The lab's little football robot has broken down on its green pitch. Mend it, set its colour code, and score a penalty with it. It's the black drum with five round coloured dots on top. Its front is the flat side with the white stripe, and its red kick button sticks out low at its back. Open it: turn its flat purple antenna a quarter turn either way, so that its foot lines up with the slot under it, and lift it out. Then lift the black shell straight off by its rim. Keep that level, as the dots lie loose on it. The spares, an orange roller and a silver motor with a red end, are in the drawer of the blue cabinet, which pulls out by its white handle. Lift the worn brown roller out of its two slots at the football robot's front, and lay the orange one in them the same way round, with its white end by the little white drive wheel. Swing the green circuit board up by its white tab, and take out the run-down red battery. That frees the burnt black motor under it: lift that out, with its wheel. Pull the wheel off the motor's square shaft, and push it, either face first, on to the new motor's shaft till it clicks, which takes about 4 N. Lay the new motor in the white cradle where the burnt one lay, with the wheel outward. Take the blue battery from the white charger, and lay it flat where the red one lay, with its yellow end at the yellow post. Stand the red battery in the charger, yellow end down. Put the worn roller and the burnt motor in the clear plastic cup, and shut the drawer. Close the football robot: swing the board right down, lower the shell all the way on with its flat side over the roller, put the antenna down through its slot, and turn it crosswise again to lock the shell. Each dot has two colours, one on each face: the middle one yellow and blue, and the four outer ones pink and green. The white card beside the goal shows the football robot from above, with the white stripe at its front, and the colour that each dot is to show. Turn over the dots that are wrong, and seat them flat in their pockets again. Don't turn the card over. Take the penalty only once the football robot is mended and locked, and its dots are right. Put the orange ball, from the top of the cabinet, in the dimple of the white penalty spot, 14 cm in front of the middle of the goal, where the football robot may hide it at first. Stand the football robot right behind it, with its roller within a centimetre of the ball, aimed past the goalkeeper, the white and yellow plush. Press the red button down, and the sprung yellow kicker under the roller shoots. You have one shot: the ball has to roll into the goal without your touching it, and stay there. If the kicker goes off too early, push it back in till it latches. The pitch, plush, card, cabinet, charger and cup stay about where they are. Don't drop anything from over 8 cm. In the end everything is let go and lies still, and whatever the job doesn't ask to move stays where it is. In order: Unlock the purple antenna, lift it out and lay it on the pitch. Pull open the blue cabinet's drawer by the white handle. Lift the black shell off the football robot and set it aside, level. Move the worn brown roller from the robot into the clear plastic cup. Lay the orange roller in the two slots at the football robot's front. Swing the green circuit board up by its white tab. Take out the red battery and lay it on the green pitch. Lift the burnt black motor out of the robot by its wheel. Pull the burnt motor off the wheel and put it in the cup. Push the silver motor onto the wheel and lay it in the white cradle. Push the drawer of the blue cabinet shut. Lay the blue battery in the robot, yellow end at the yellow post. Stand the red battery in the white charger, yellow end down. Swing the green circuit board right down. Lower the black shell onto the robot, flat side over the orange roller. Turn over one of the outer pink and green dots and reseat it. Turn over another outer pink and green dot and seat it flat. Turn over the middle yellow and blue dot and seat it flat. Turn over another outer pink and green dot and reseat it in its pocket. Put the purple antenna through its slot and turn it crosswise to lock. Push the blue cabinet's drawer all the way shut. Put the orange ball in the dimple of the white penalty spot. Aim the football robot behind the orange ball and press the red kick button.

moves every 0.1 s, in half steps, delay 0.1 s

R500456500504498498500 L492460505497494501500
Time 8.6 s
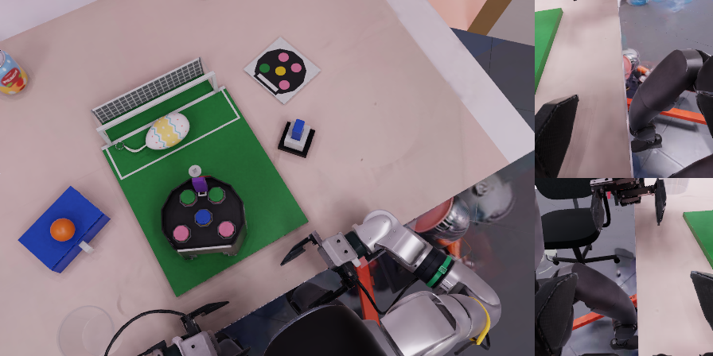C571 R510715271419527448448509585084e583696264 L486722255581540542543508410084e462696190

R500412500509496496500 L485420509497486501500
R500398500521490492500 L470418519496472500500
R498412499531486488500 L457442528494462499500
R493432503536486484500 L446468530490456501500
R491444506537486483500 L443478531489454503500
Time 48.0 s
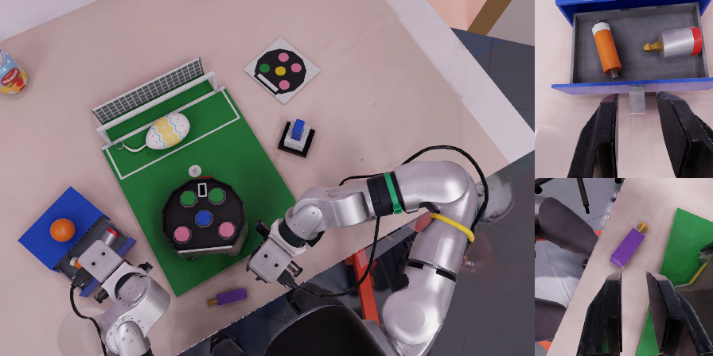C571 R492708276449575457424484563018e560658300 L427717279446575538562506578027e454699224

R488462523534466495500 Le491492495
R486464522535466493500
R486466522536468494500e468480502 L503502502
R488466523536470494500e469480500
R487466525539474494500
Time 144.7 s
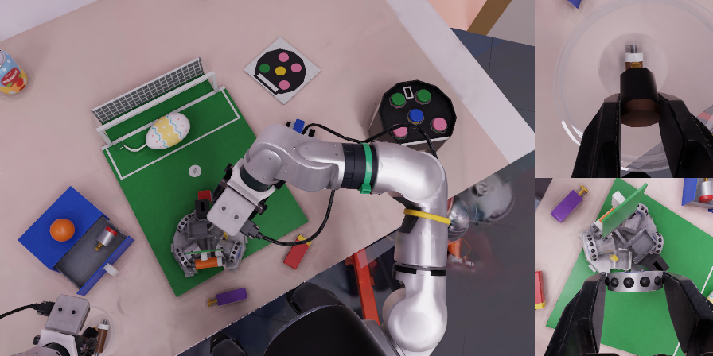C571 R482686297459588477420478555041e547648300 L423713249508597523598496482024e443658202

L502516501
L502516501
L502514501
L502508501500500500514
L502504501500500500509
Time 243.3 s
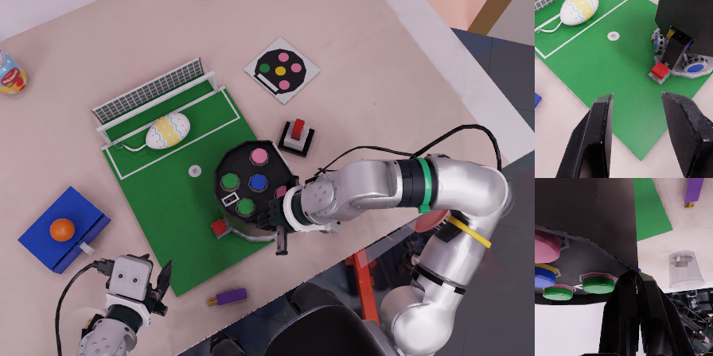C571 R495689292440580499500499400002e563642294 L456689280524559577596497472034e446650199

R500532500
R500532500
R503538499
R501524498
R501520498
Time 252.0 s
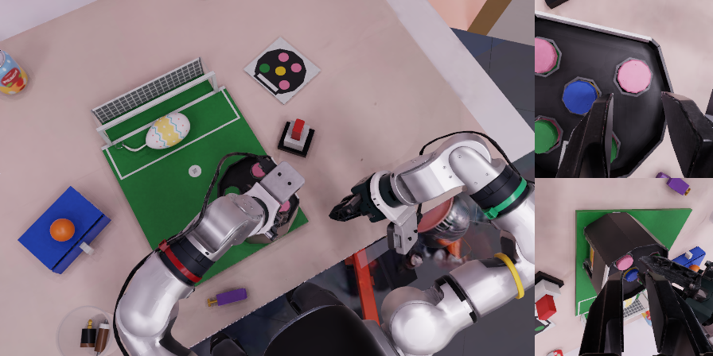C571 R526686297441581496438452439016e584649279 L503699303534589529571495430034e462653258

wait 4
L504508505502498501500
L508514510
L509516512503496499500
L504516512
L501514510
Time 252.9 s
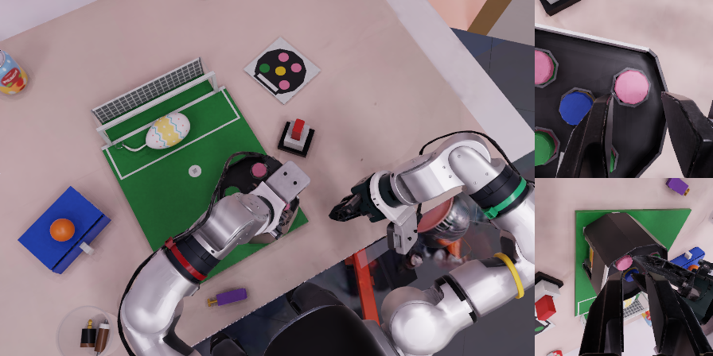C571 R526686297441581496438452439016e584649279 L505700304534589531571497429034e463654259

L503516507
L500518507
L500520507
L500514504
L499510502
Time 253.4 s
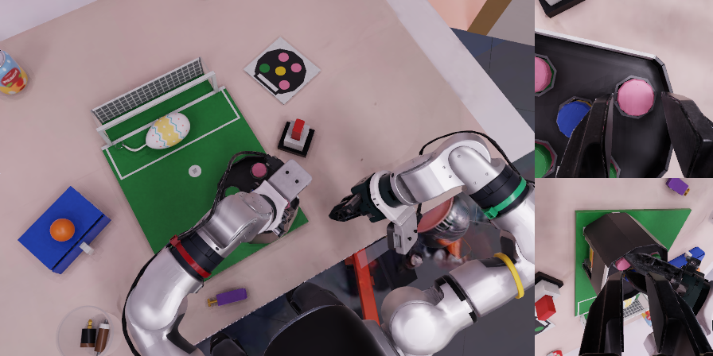C571 R526686297441581496438452439016e584649279 L506702306534589531571498430034e464656260

L498506499
L498506499
L498506499
L498506499497498501466
L498504499499498502466
L498504499500498500475
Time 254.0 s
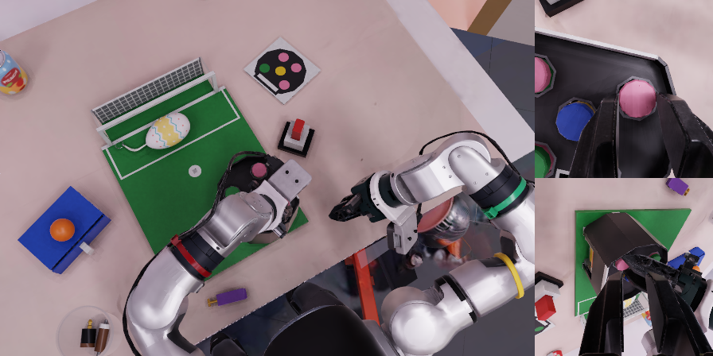C571 R526686297441581496438452439016e584649279 L506703306534589531572497430026e464656260

L498502499499498502475
L498502499499500502475
hold
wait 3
R486476489483500501500 L498478499499500497490
R469452478466498505500 L498454499
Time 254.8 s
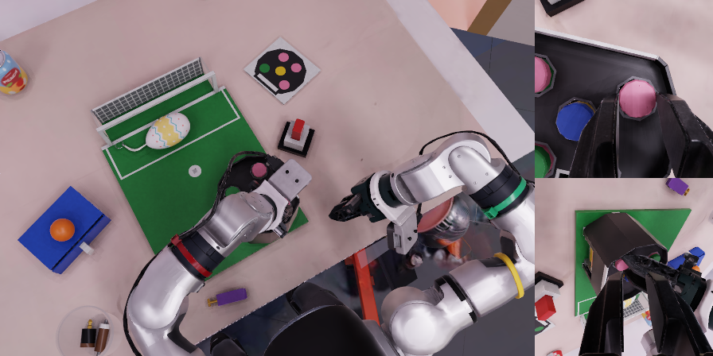C571 R525686297442581495437451439016e584648280 L506703306533589531572498431026e464656260

R457434471454498509500 L497440498504498479490
R457430471453500511500 L494438499507496462490
R459438475452502513500 L495444497509498451490
R461446476450502512500 L505448496510502450490
R462456481452506510521 L504448498512502451490
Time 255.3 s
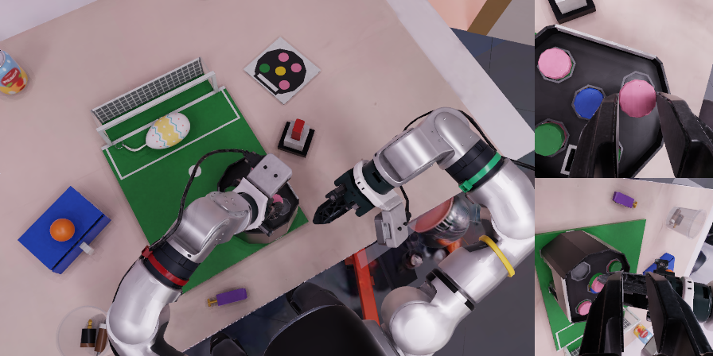C571 R517675291439573470440432457016e577646287 L503694305548581533573484433026e458656255

R464460482453506511521 L501448498513502452490
R466464486453506511512 L499450497513500452490e466540467
R469468490453506511500 L498450499513500452490e472546469
R471472494453506511500 L497450498513500452490
R473472498453508511500 L493448500517500454490
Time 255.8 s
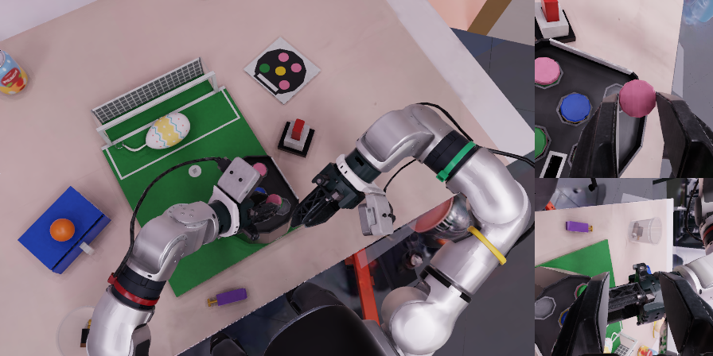C571 R510668287434555449444418486036e572647291 L502689303572559537565461434026e450664248

R476474501455508512500e491522515 L492454498515498453490
R477476502455508512500e494526513 L494456499515498453490
R478474505457506513500 L492458498516500451490
R481468505460506515500 L493458496516500451490
R484476511458508514500 L489462495515498453490
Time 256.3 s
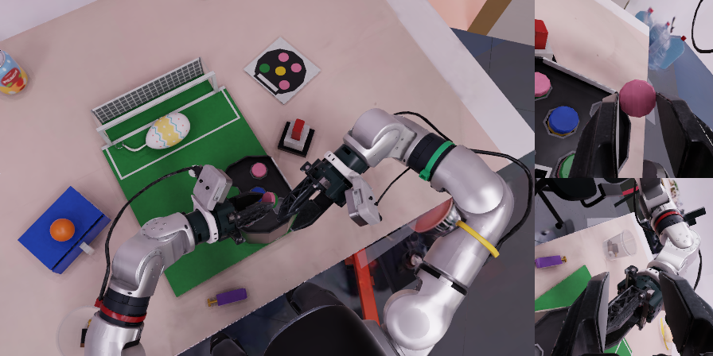C571 R505666288428530437449416519036e569652295 L499684303586529541550445433026e447673241

R488482516457510513500 L486466496515496453490
R490488517457510513500 L486468496513498452490
R494490522458512514500 L485470498514498450490
R497496524458512514500 L486472496514498450490e518552485
R499500525458512514500 L484476495513496452490e521554485
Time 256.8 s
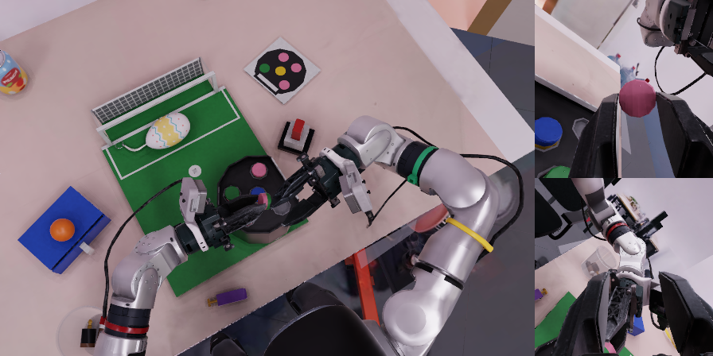C571 R502665291422503438457425550036e567657297 L497682301590496544530434432026e447683236

R502508527458512514500e503548502 L483478494514496455490
R504514531459514513500e507552500 L480478495516496456490
R506512532462514516500 L489480495512498470490
R506510532465514518500 L492482498509498485490
R508522533463514517500 L497482498508500495490
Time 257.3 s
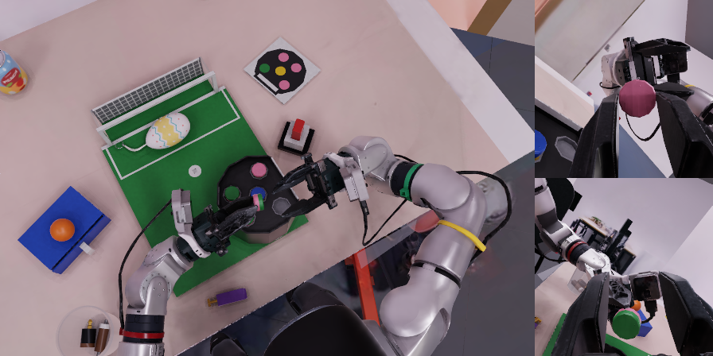C571 R503671298417477450468445578036e568668297 L494681301583468546513431429026e452692233

R508524533467514515500 L498486496505500496490
R506514525478510512500e505546489 L499486497
R501510514490506508500e503538488 L499486497
R492510505499502506500 L499490497
R487508499 L501492498
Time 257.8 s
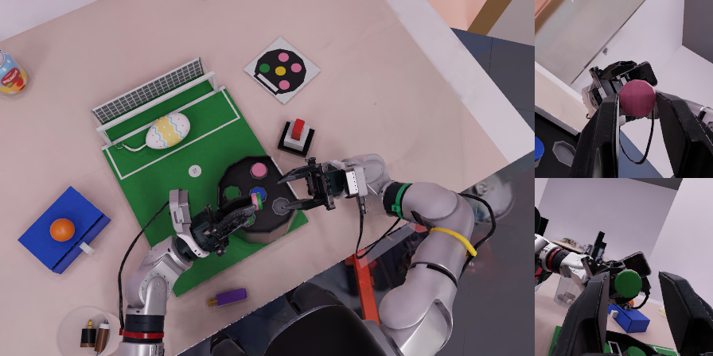C571 R503678303415461465479462590036e567679295 L493680301582466546512432428026e452692233

R489510498501500503500 L501494498
R495508497
R496508495502500501500e503522488
R495508497502500501500e504526486 Le507508500
R492506498 Le507508500
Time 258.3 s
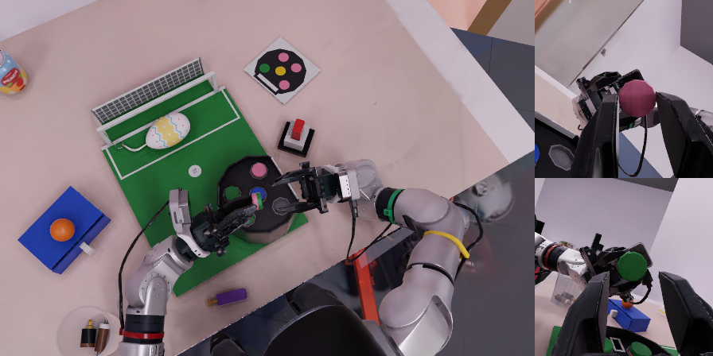C571 R502682303415459467481465592036e565684294 L494679300582465545511432427026e452692233

R493498500503500502500
R497498498 L500506500
R500496496 L502504501
R500494496 L502504501
R500494496
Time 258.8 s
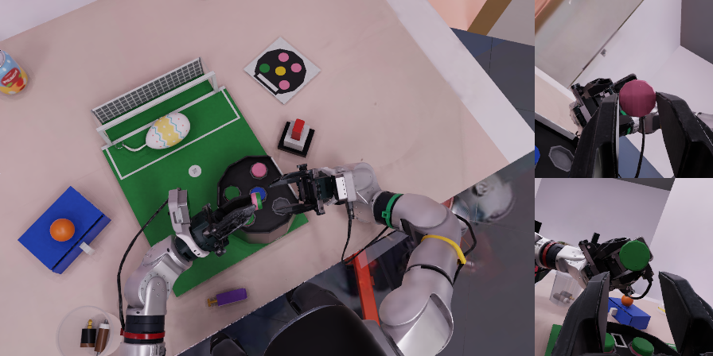C571 R501683303415459468482466592036e565687292 L493679300582465545511433427026e452693233

R500492496
R500492496
R499492497
R500494500
R500496500
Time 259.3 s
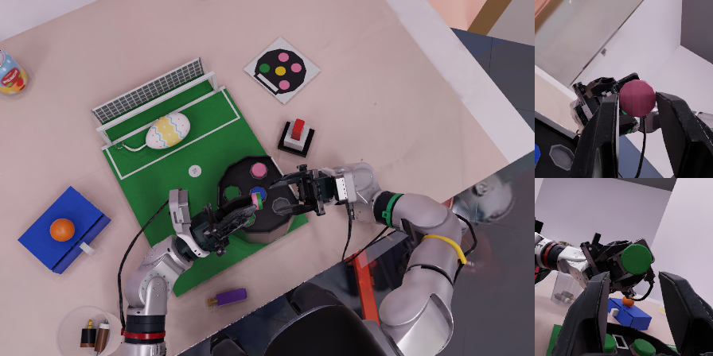C571 R501683303415459467482465592036e565687293 L494679301582465545511432427026e453693233

hold
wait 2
R492496498
R486492496502500501500
R482492496
R484496495
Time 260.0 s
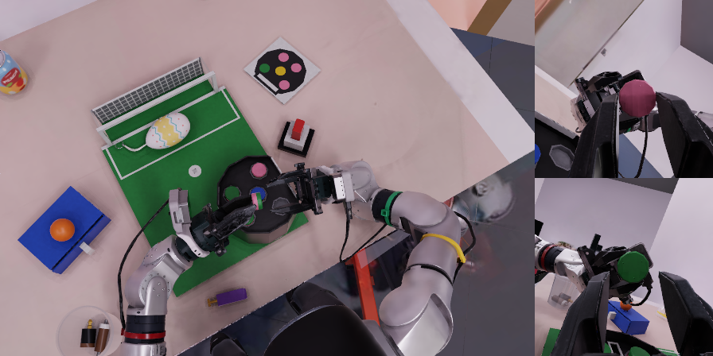C571 R499681303415459466482463591036e565686293 L494679301582465545511432427026e453693233

R487498494
R487498494e498510496
R487498494e498510496
R484494495
R490496496
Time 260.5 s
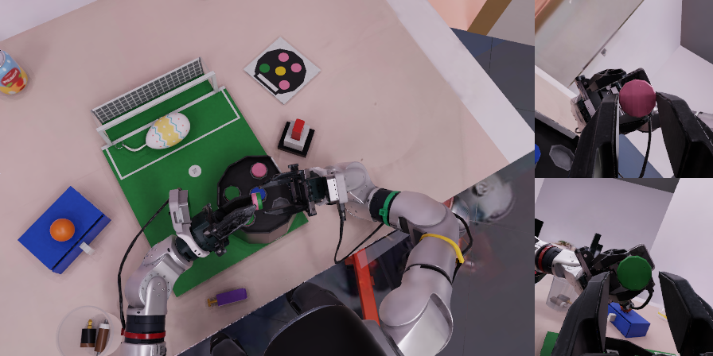C571 R496680302415459466482463591036e564686293 L494679301582465545511432427026e453693233

R495498497
hold
hold
R497502501499500502464
R497502501499500502464
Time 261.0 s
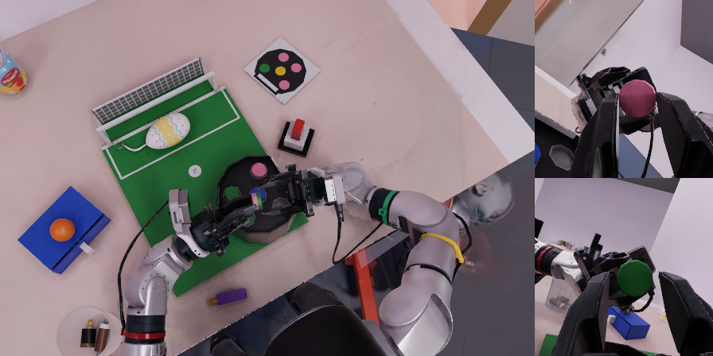C571 R496679301415459466482463591031e564686293 L494679301582465545511432427026e453693233

R499502502499500502475
R500500500500500500475
R500500500497500501475
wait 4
L501498498502500501514
L501498498502500501512
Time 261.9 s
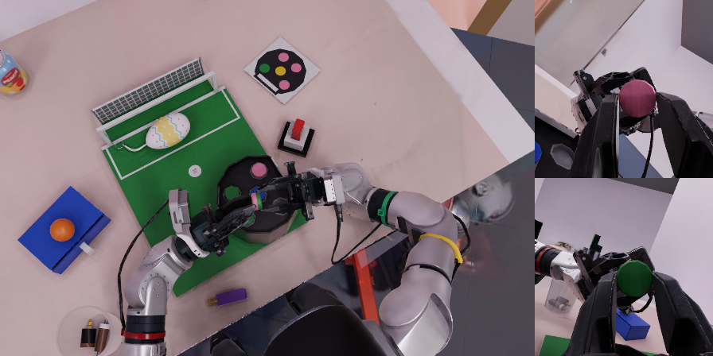C571 R495679301416458466482463591026e563687293 L493680301582465545511432427026e453693233

L500498500502500501510
hold
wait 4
L483508490
L468514480
L455520474
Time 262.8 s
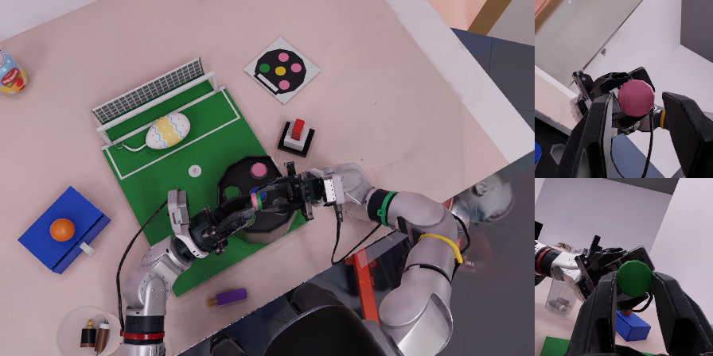C571 R495679301416458466482464591026e564686293 L492680300583465545511433427035e452693233

L453520473
R502498501503500483490 L450520474
R505496503507500466490 L451520472
R506496499509498454490 L467514482
R501498494505498454490 L482508491
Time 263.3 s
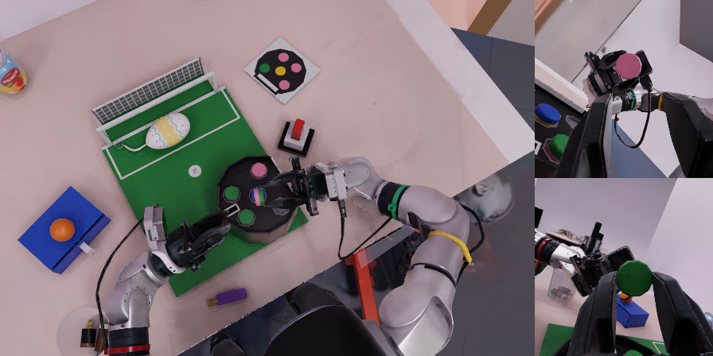C571 R497679303411469467479463591026e567681294 L483684294583465544511433427035e450692228

R501504494505498454490 L494502499
R502508497505498454490 L496502500
R504512498506498452490 L496502500
R506516501506500452490 L496502500
R507520500504500451490
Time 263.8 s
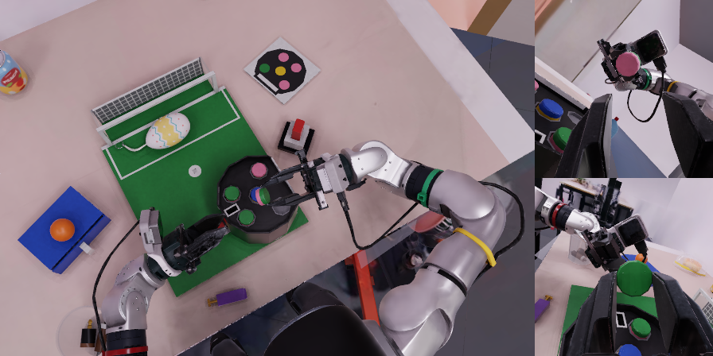C571 R498679303406503466467467588026e574666293 L482684294583465544511433427035e449692228

R509522501504500451490
R508522502505502449490
R510524504507502450490
R511526505507502450490
R512524507506502452490
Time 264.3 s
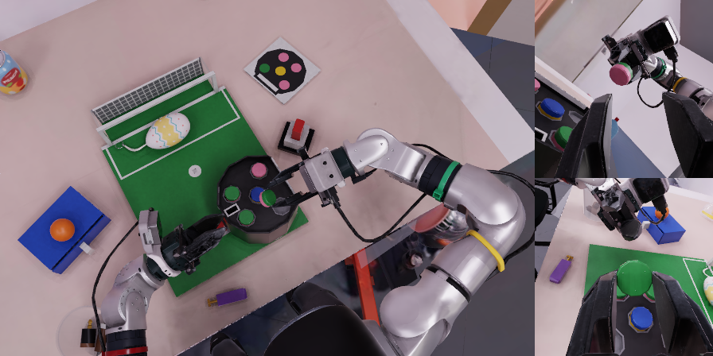C571 R499683303414538467457478587026e576657291 L481685294582465545511433427035e449692227

R512524507508502453490
R514524508509502451490
R512528507509502451490
R513530510509502451490
R513534510509502454490
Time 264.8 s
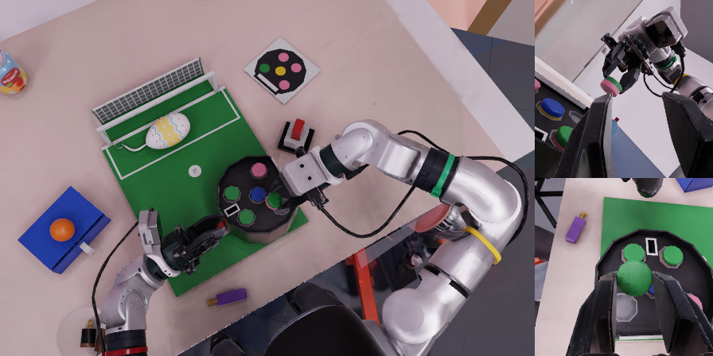C571 R501689304433568469450489586026e573653293 L481685294582465545511433427035e449692227

R513532510508504460490
R513528510507504466490
R510522511505504473490e480506513
R506518509506502478490e481508512
R503510511508502484490
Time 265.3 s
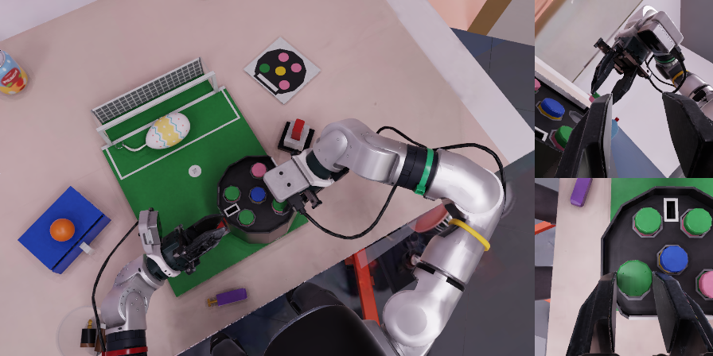C571 R504696304454584472449500586026e567652296 L481685294582465545511433427035e449692227

R502506513508502484490
R501508510508500484490
R503506511506502487490
R504502509504502493490
R499498509
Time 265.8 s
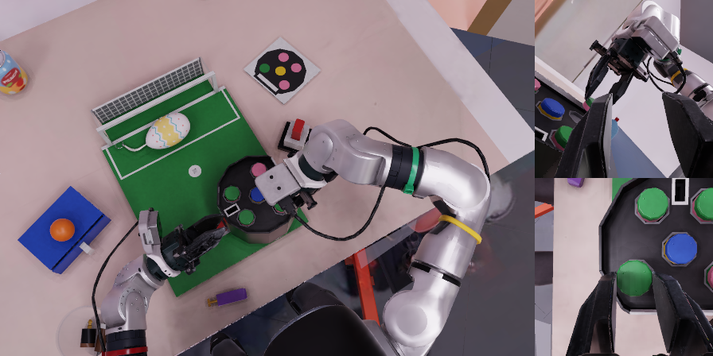C571 R505698305464590474449504586026e564653298 L481685294582465545511433427035e449692227

R498496508
R498496508
R499496506
R497496505
R498496503
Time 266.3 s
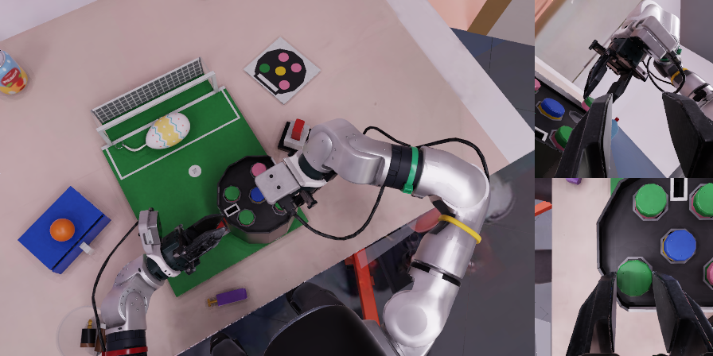C571 R505698305464590475449504586026e564653298 L481685294582465545511433427035e449692227

R498498503
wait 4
R498506499501500503490
R498512499501500506490
R498516499
R500510500
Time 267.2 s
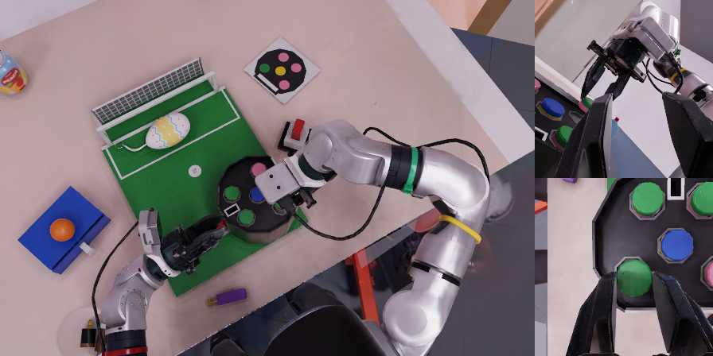C571 R505700306463590476450502586026e564654298 L481685294582465545511433427035e449692227

R498512499
R501514498499502502490
R501518498
R502512497
R502506497
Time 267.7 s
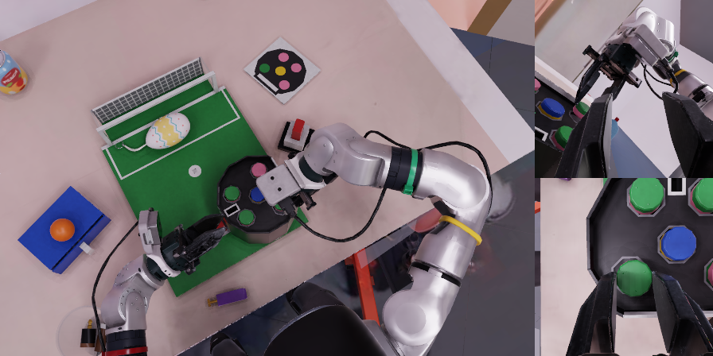C571 R504702306461589477450500587026e564655298 L481685294582465545511433427035e449692227

R502504497
R502504497
R502504497
R502504497
R502504497
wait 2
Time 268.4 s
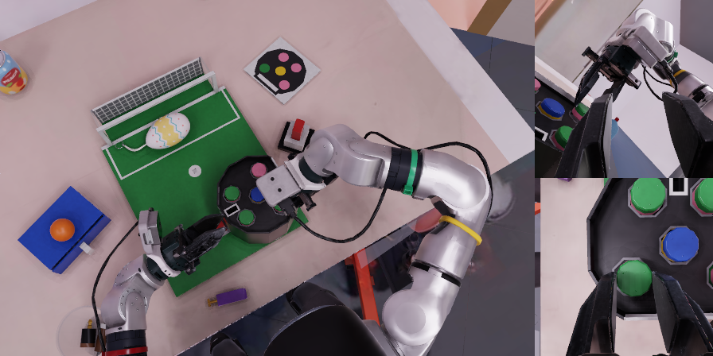C571 R504702306461589477450501587026e565655298 L481685294582465545511433427035e449692227

hold
hold
R502500501
R504500500502500497490
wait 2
R499504502
R499508502
